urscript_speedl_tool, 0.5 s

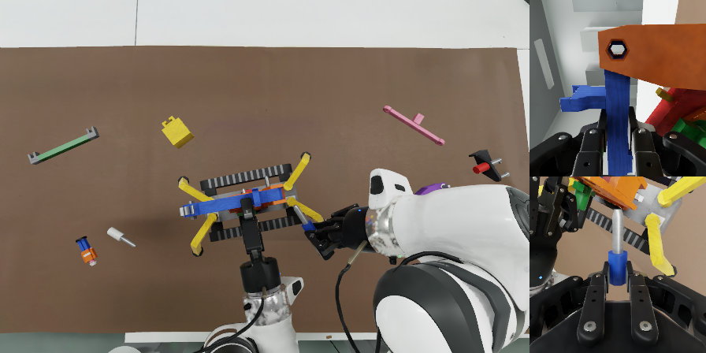R 105 570 -49, -48 87 -10, 68 45 58, 22. L -34 546 7, -20 -1 98, -1 100 0, 21. Camera 748, 0 99 11, 100 0 0

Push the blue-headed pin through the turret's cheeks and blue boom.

speedl(in_tool([0.003, -0.078, 0.010, 0.54, 0.13, 0.46]), a=5) # right
rq_move(254) # right
speedl(in_tool([0.000, 0.000, 0.000, 0.00, 0.00, 0.00]), a=5) # left
rq_move(255) # left
